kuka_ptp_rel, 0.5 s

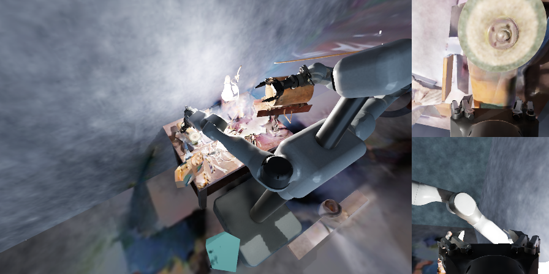R joints 75 9 -96 125 82 -10 -36, 382 -24 550, 23 94 -24, 96 -18 22, 89. L joints 161 79 -59 -27 14 -32 17, 738 279 29, 34 8 -94, -26 97 -1, 71. Camera -119 583 1192, 51 -29 -81, -50 -87 0

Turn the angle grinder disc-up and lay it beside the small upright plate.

R: PTP_REL {A1 0.01, A2 0.00, A3 0.00, A4 -0.02, A5 -0.06, A6 -0.04, A7 -0.09}
R: GRIP(89.4)
L: PTP_REL {A1 0.90, A2 0.04, A3 0.00, A4 0.61, A5 0.00, A6 0.19, A7 -0.51}
L: GRIP(29.1)
